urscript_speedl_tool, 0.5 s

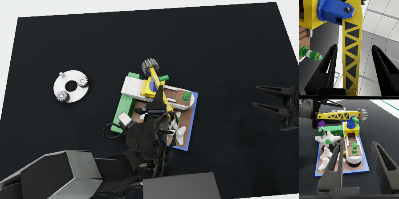R 258 409 137, -93 12 36, 36 -1 93, 36. L 34 479 166, 16 28 95, -14 -94 30, 45. Camera 677, 0 95 30, 100 0 0

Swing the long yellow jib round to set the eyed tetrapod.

speedl(in_tool([0.000, 0.000, 0.000, 0.00, 0.00, 0.00]), a=5) # right
rq_move(159) # right
speedl(in_tool([0.027, 0.057, -0.058, -0.13, -0.43, -0.03]), a=5) # left
rq_move(130) # left
